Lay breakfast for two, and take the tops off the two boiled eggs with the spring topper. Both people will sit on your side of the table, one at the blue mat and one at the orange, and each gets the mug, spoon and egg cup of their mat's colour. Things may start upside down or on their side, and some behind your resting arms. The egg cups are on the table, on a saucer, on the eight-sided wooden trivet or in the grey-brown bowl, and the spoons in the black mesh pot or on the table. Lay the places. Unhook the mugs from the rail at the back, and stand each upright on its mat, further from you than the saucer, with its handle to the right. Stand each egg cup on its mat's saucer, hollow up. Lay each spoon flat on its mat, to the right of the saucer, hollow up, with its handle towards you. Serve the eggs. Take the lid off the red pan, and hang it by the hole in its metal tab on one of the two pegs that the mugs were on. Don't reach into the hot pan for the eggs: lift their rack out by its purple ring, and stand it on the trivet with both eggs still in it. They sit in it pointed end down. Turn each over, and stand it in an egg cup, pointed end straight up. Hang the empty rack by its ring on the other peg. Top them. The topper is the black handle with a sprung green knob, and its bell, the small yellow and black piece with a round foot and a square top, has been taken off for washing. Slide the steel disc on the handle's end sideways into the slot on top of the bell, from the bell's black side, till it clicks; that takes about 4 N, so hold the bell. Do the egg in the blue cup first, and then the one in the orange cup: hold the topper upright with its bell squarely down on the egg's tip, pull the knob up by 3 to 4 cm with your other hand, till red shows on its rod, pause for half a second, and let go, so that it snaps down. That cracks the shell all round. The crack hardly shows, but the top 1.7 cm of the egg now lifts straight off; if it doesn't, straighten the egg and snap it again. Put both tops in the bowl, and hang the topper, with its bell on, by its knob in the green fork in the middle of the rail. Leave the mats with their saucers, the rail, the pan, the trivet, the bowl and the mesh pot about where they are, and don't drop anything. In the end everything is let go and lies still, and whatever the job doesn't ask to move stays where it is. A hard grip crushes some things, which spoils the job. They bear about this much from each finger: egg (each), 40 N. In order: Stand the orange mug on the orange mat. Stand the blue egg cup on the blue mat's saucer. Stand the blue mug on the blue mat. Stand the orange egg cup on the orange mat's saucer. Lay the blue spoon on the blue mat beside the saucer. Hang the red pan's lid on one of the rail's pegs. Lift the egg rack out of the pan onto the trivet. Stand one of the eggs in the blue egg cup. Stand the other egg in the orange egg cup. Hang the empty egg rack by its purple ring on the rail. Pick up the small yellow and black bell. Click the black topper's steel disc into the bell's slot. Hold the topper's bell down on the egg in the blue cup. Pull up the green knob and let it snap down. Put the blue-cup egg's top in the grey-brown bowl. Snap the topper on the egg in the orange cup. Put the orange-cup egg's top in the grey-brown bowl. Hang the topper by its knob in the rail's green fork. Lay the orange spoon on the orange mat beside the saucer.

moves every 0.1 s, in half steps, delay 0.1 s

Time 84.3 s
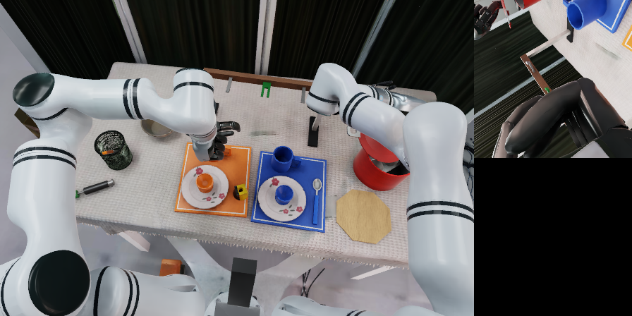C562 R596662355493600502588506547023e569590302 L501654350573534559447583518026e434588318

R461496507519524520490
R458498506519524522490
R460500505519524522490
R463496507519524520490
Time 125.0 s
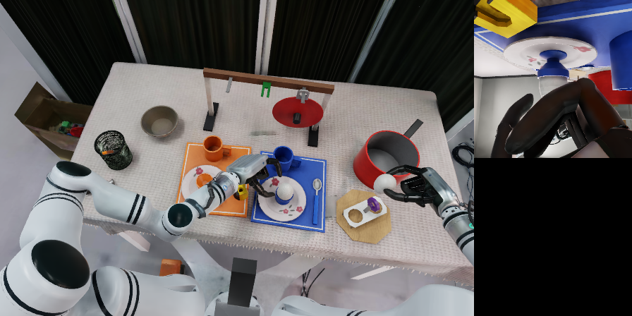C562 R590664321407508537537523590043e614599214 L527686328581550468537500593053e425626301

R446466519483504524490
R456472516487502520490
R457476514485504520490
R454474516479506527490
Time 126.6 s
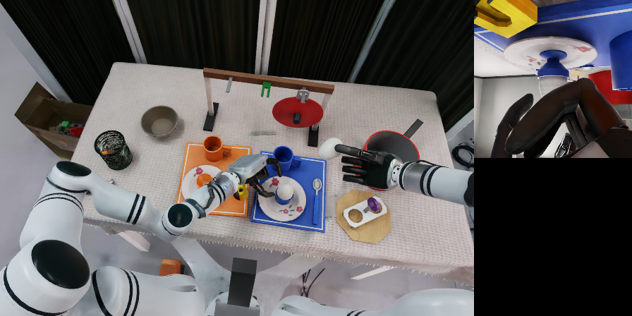C562 R555645334425470559502588547043e619583245 L527686328581550468537500593053e425626301

R457482512474504530490
R457482512474506530490
R457482512474504530490
R459482512474504530490e494534531
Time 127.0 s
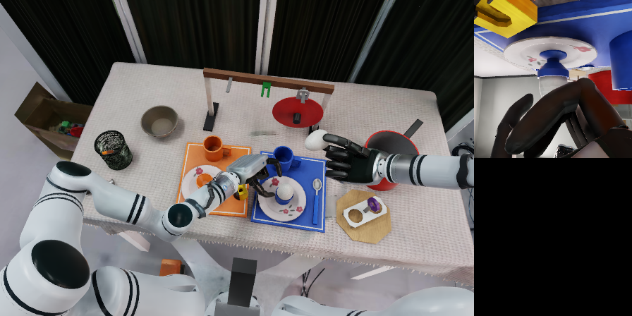C562 R547641336434467568484594530043e619587251 L527686328581550468537500593053e424626301

R461484511475504528490e494534527 L489476512510502497507
R463488509479502525490 L477450525521504493507
R473492508485502520490 L475452528521504493505
R471496508485504520490 L477452525519506493500
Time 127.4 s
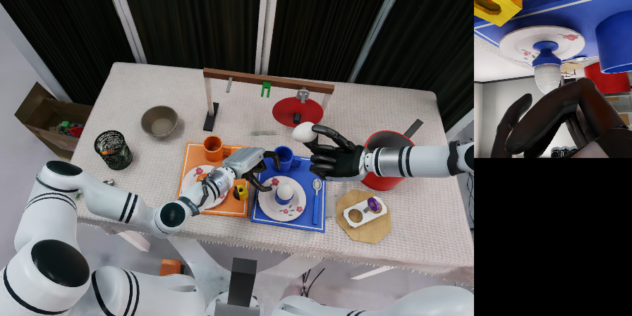C562 R540638339442467575467593516043e617593257 L525680332582549471538491592056e421624301

R467502509481504523490 L475446526521506491500
R471504506485502520490 L475452526521504493500
R471516506485504520490 L475452526521504493500
R465524509483504524490 L475444528523504491500
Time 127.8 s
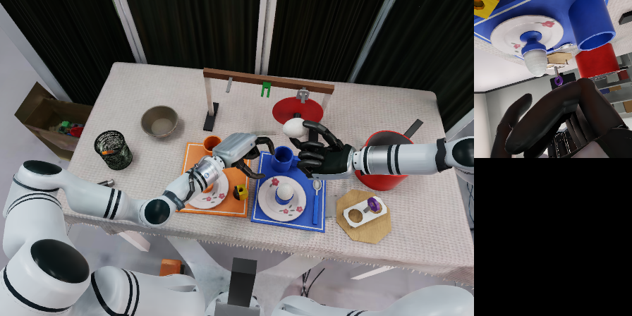C562 R534638341449467580454589507043e616599261 L520670336584548475540476589056e414621299

R469524506485502522490 L475452528522504495500
R469528508487504522490 L475452526520504495500e482474502
R465534509485504522490 L475450528521504493500
R465534507487504520490 L475456528521502493500
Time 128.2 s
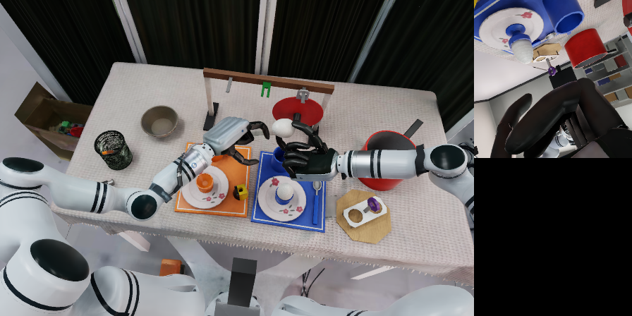C562 R528643344457468585441580500043e612608263 L515660342586546479540462583056e409616298

R480518503491502511490 L486476514512502496500
R482518504493502511490 L487478512510502499500
R481520511493502511490 L490476514510502497500
R479520507493500511490 L488476516512502496500
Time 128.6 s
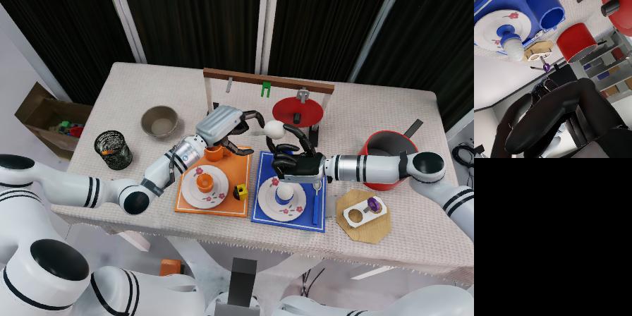C562 R524647345462469587433574497043e609615265 L512654345588545482540454579057e407613298

R482516504495500509490 L491482511510502499500
R484514502495502507490 L493484509508500499500
R486512502495500507490 L495486507
R488514504495500507490 L493488507504500497500
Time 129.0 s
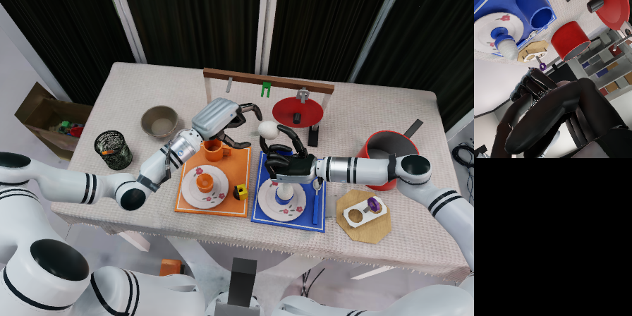C562 R521650347465470589429570496043e605620267 L511650347588544484540449576057e407612298

R488512504497500506490 L493488507506502497500
R488510502497500506490 L493488507506502499500
R490506501 L497492505
R494502499 L500496502
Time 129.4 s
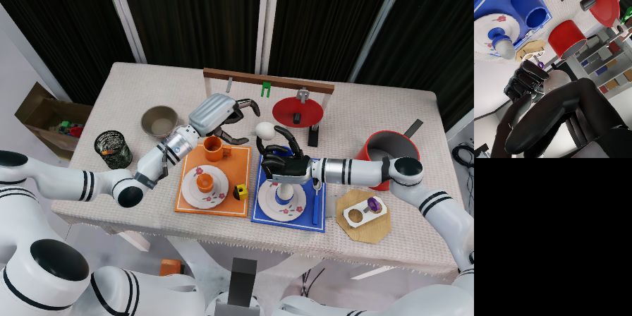C562 R520653348467471590427568495043e603623268 L509648348589544484540446574057e406611298

hold
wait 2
L512504498504500499500
L522508497506500501500
L525508495506500501500
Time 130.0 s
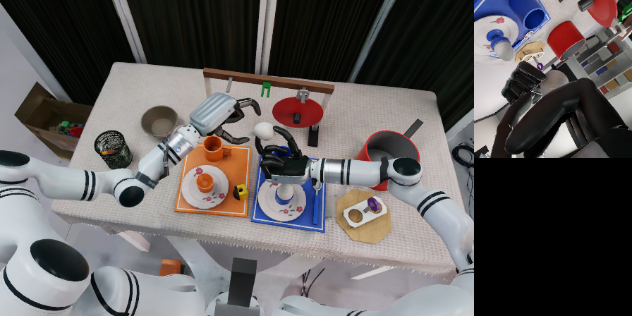C562 R519653348467471590426567494043e603623268 L510648348588544485540445573057e407612299

L522504497
L514504500
L512504500502500502500
L512506500
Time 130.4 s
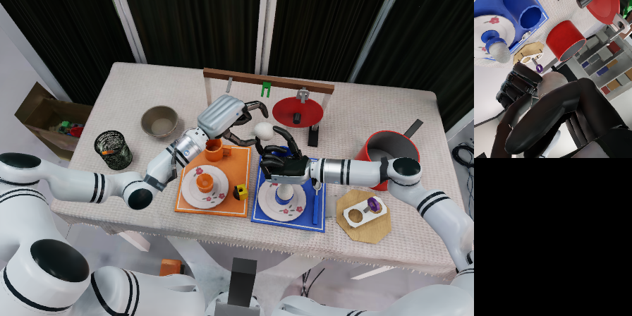C562 R519653348467471590426567494043e603623268 L514649348588545486540443572057e410615299

L514506498
L514508498
L510506499
L504504499500500500460
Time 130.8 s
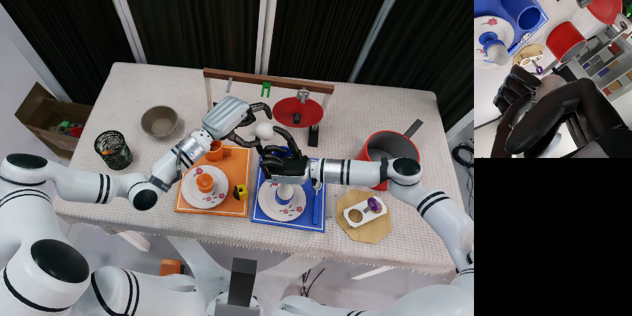C562 R519653348467471590426567494043e603623268 L517650348588546487541443571057e411616300

L500502500500500500460
L502500500500500500462
L502500500500500500464
L500500500500500500464
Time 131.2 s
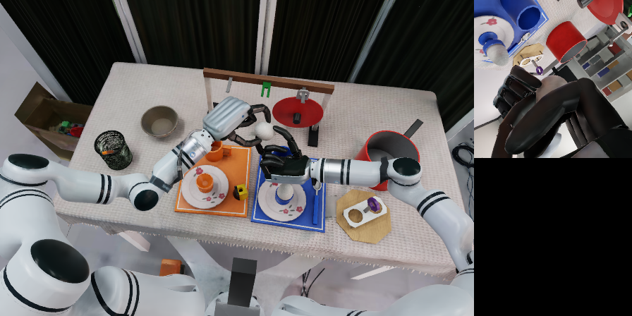C562 R519653348467471590426567494043e603623268 L517650348588546487541443571041e411616300

L500500500500500500464
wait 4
R500500500500500500525
R500500500500500500525
R500500500500500500520
R500498502500502500507
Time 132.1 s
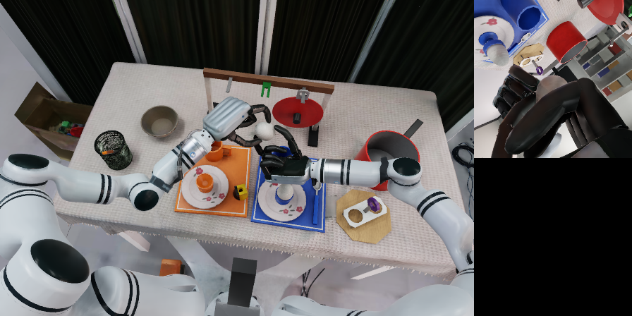C562 R519653348466471590426567494054e603623268 L517650348588546486541443571041e411616300

hold
hold
hold
R513508474
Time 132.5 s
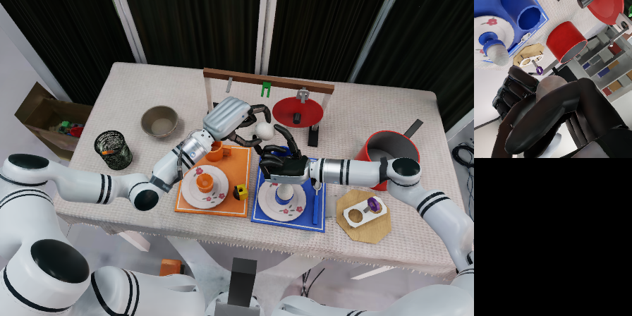C562 R519652348467471590426567495056e603623267 L517650348588546486541443571041e411616300

R521516447
R514514458
R526504468489510508496
R539498462482518517500
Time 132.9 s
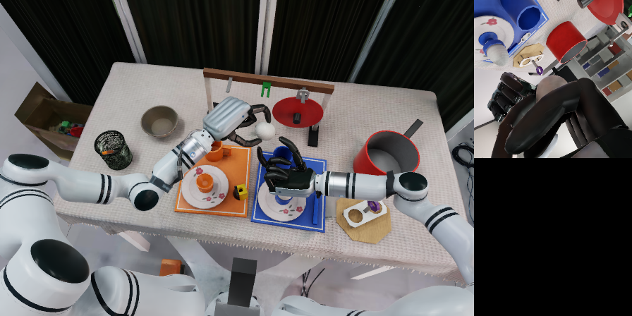C562 R522654340469472591425566494056e606624259 L517650348588546487541443571041e411616300

R548504455477522521500
R547500457477524521500
R547500457477524521500
R549500457477524521500e496506408
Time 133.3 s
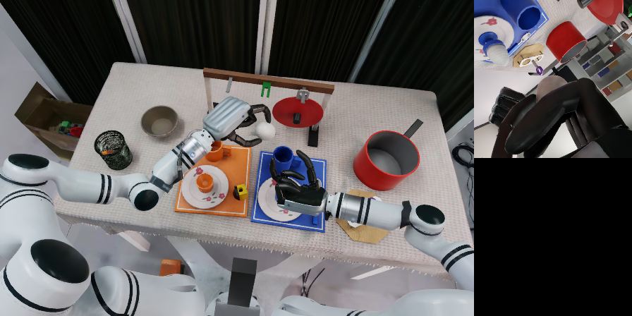C562 R532655331486484598416554497056e609625243 L517650348588546487541443571041e411616300

R547500459477524521500e488506409
R543498460481524521500
R538502467481524521500
R537506473481526523500
